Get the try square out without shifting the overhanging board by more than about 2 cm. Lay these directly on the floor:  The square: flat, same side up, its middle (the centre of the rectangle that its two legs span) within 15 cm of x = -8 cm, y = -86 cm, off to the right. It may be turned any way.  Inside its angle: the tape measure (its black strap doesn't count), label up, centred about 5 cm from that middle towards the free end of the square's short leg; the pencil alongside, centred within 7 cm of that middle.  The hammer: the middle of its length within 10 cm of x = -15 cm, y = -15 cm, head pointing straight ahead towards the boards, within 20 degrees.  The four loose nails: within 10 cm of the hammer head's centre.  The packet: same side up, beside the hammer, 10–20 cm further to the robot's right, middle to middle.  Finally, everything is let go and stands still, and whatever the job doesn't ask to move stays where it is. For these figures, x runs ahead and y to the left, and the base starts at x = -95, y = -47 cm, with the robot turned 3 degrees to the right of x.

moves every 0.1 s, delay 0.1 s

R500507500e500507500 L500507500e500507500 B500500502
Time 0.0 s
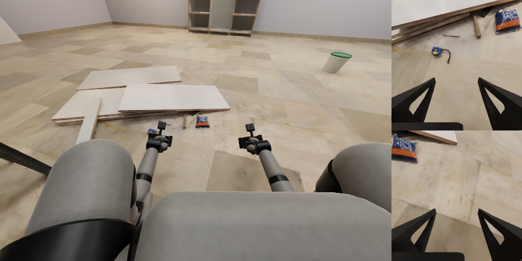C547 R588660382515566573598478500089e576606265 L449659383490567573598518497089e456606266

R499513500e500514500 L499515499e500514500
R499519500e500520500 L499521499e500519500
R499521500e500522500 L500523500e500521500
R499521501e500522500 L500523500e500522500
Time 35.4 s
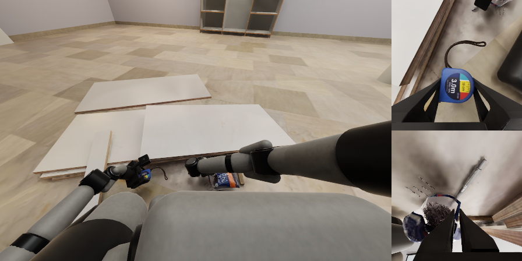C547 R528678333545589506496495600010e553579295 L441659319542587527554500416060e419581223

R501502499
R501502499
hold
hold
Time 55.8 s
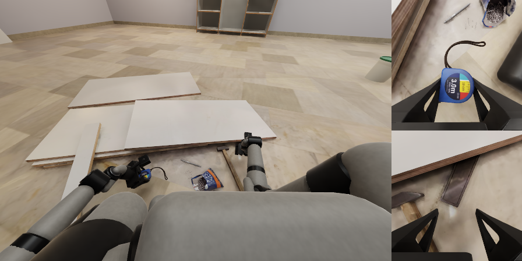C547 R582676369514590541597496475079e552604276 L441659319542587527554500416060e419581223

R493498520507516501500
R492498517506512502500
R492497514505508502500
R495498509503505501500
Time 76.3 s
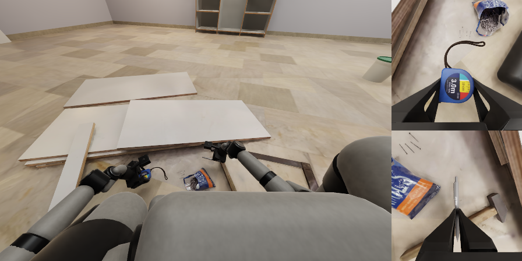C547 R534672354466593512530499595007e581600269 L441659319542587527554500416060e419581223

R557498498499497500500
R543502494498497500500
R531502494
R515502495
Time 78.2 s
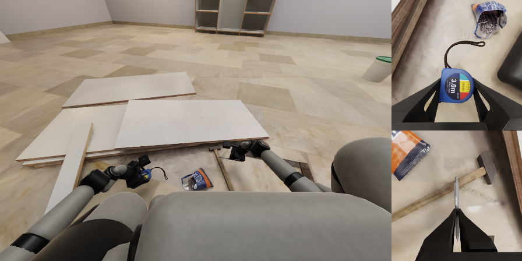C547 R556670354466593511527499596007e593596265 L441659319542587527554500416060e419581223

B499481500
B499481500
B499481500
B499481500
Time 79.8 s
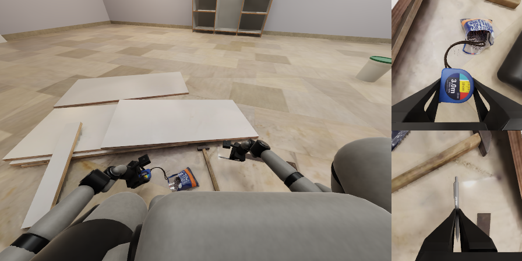C547 R556670354466593511527499596007e593596265 L441659319542587527554500416060e419581223

B499481500
B499481500
B499481500
B498481500
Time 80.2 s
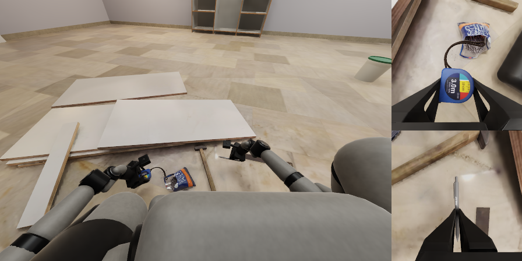C547 R556670354466593511527499596007e593596265 L441659319542587527554500416060e419581223

B498481500
B498481500
B499481500
B499481500
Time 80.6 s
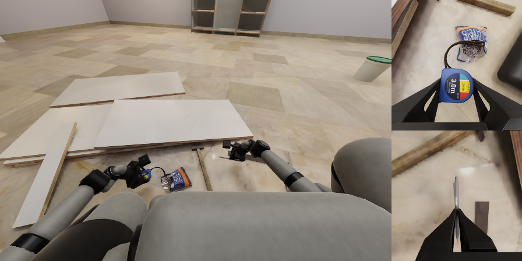C547 R556670354466593511527499596007e593596265 L441659319542587527554500416060e419581223

B499481500
B499481500
B498480500
B498480500
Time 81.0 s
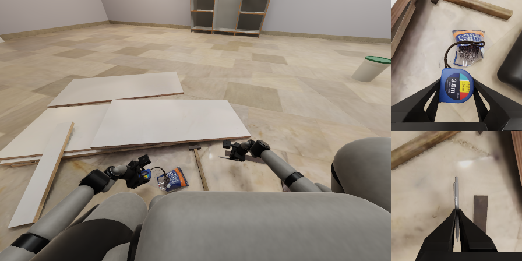C547 R556670354466593511527499596007e593596265 L441659319542587527554500416060e419581223

B498480500
B499481500
B499481500
B499481500
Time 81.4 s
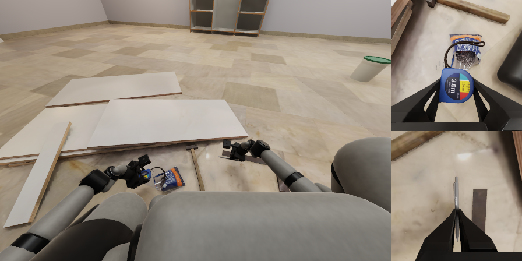C547 R556670354466593511527499596007e593596265 L441659319542587527554500416060e419581223

B499481500
B498481500
B498481500
B498481500
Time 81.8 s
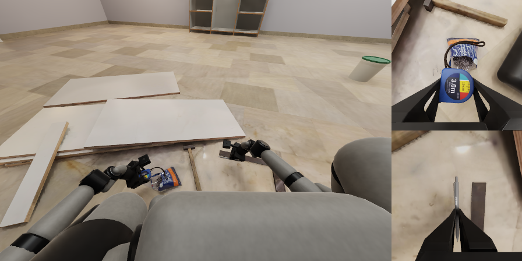C547 R556670354466593511527499596007e593596265 L441659319542587527554500416060e419581223

B499481500
B499481500
B499481500
B499481500
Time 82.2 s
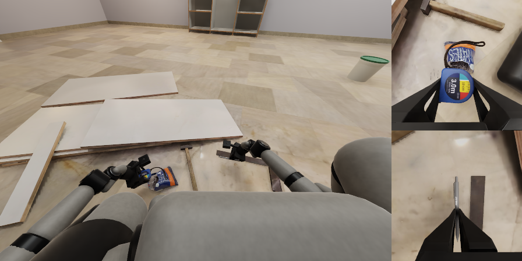C547 R556670354466593511527499596007e593596265 L441659319542587527554500416060e419581223

B499481500
B498480500
B498480500
B498480500
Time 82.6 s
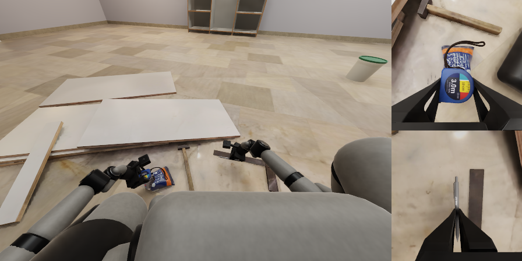C547 R556670354466593511527499596007e593596265 L441659319542587527554500416060e419581223

B498481500
B499481500
B499481500
B499481500
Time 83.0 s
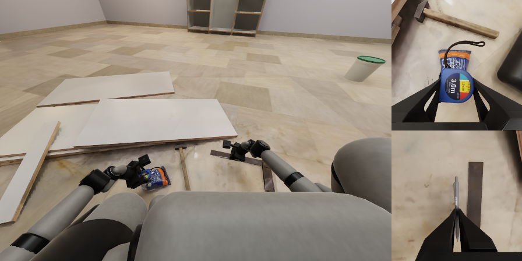C547 R556670354466593511527499596007e593596265 L441659319542587527554500416060e419581223

B499481500
B499481500
B498481500
B498486500
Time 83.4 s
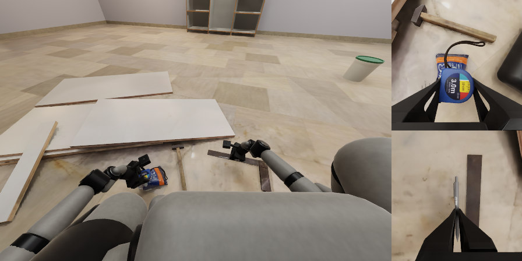C547 R556670354466593511527499596007e593596265 L441659319542587527554500416060e418581223

B499491500
hold
hold
hold
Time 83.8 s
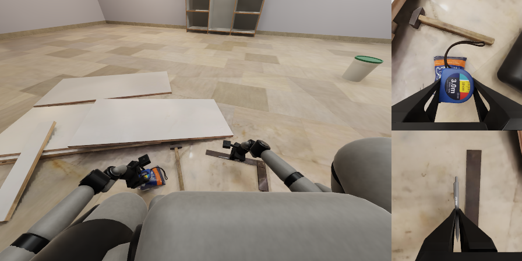C547 R556670354466593511527499596007e593596265 L441659319542587527554500416060e419581223

hold
R501511499500501500500
R502521497500502500500
R501527497
R498527499
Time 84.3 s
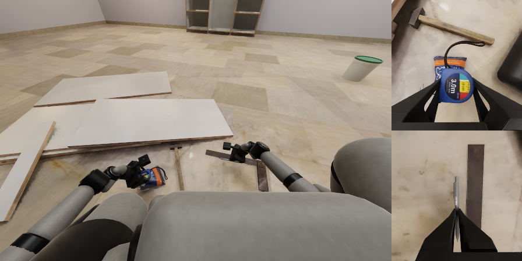C547 R557677352466593510528500596007e591597265 L441659319542587527554500416060e419581223

R498519502
R498512504
R499506506
R499505505
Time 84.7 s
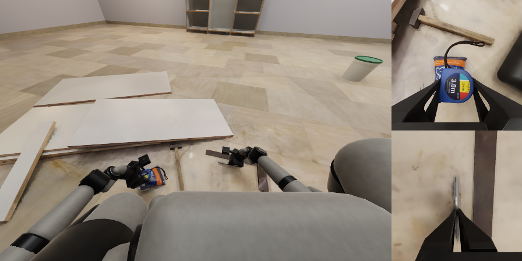C547 R557683351465593509528501596007e588598266 L441659319542587527554500416060e419581223

R500502504
R501502503
R501501503
R501501503
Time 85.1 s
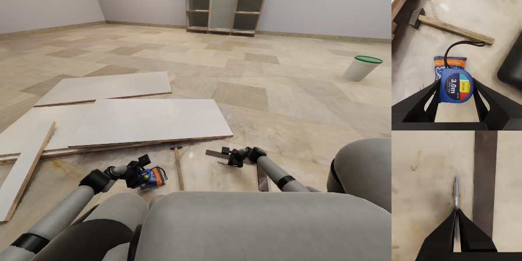C547 R556683351465593510528501596007e588598266 L441659319542587527554500416060e419581223

R501501503
R501501503
R501501502
hold
hold
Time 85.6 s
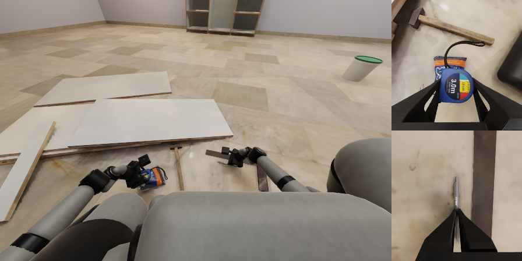C547 R556683352465593511528500596007e588598266 L441659319542587527554500416060e419581224

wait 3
R500501500500501500518 L513502503
R500501500500501500518 L527502506500501499490
R500500500500500500512 L544500510
R499500501 L548497516502503501490
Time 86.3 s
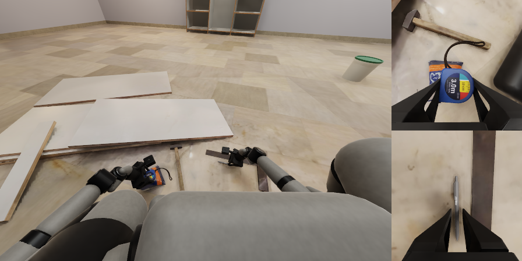C547 R557684352466593511529499596023e588598266 L449661319544586525554497416060e418582226

R499486501 L554496518502504501490
R500473500 L552495520502503502490
R515468496500506500500 L551494522503502501490
R532473491499513501500 L554493523504502500490
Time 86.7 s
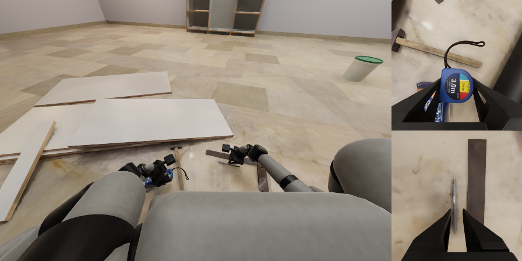C547 R557676354466593514530497595024e590598264 L471663322544587521550496413060e419585237

R546488485498518501500 L554495522504501500490
R548499481497519501500 L555496521503501500490
R544502481498519501500 L554499519502501500490e526518533
R543499485499518501500 L556498518502502500490e528516533
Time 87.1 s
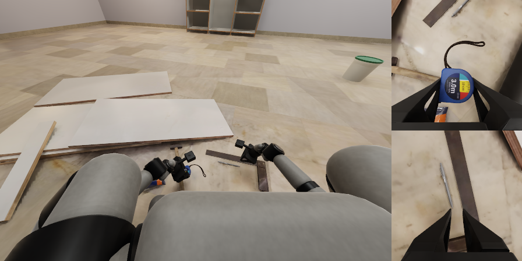C547 R575669351469593522553497585024e597597256 L494662327545587521546497411060e429594247

R544496487500519501500 L555499518502502500490
R544497487500519501500 L556500517503502500490
R542498486500519502500 L558502513502502499490
R541499486499519502500 L559503511501502499490
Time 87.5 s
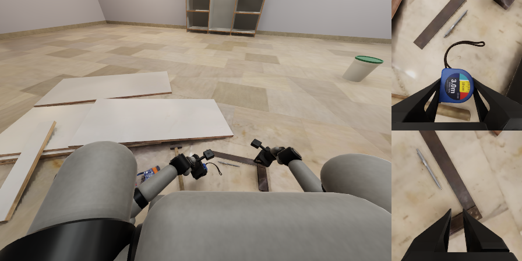C547 R594666347476592531574496567024e598598248 L516664330546587520543498410060e441600258

R542497488500519502500e501502489 L559503510502502499490
R540496490501519502500e500502492 L560503509502502499490
R543497489500519502500 L560504507501503499490
R544498488500519502500 L560505507
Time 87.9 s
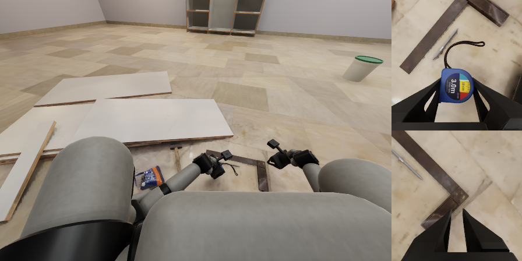C547 R613663344484591538589497545024e598599244 L539667332547586518540498408060e458604265

R540498489500519502500 L559504507502502499490
R538499490500518502500 L558503505502503499490
R528499493500514502500 L546501505502503499490
R521498496500510502500 L536498506
